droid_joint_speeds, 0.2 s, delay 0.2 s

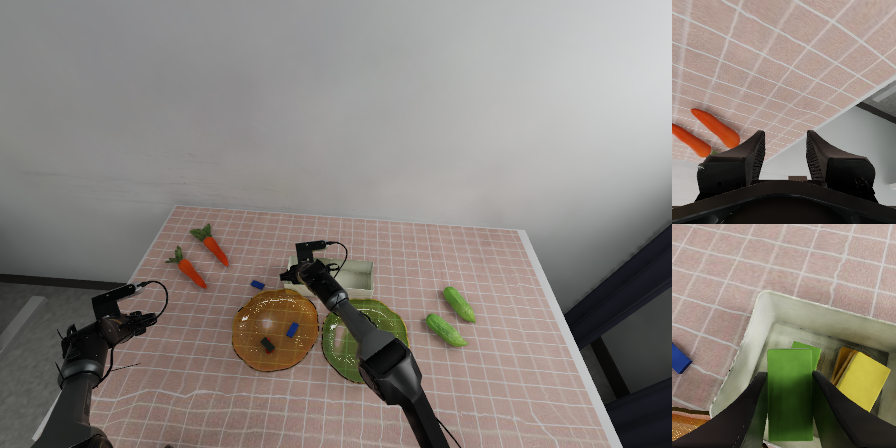R joints 40 142 -131 -13 46 27, 514 77 83, 56 27 -79, 34 -94 -8, 27. L joints 35 75 -45 -7 30 8, 281 468 142, 50 28 -82, -50 86 -1, 36. Camera -41 -44 903, 68 3 -73, 7 -100 3

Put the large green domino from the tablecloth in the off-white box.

[0.00, 0.09, -0.07, 0.00, 0.07, 0.04, 0.83, 0.00, 0.00, 0.00, 0.00, 0.00, 0.00, 0.64]
